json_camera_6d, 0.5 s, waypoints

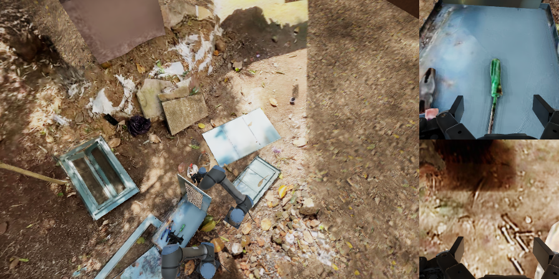R -166 505 2478, -30 57 76, -57 -75 34, 87. L -313 959 2140, 28 -23 93, 89 44 -16, 87. Camera 2518, 0 -41 -91
{"right": {"position": [-0.166, 0.505, 2.478], "rotation": [-0.767, 0.329, -0.551, -0.566, -0.751, 0.340], "gripper": 0.087}, "left": {"position": [-0.313, 0.959, 2.140], "rotation": [0.370, -0.870, -0.325, 0.887, 0.435, -0.156], "gripper": 0.087}}

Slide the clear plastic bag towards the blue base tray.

{"right": {"position": [-0.172, 0.501, 2.500], "rotation": [-0.771, 0.331, -0.545, -0.565, -0.751, 0.343], "gripper": 0.088}, "left": {"position": [-0.314, 0.959, 2.140], "rotation": [0.373, -0.869, -0.324, 0.887, 0.436, -0.148], "gripper": 0.088}}
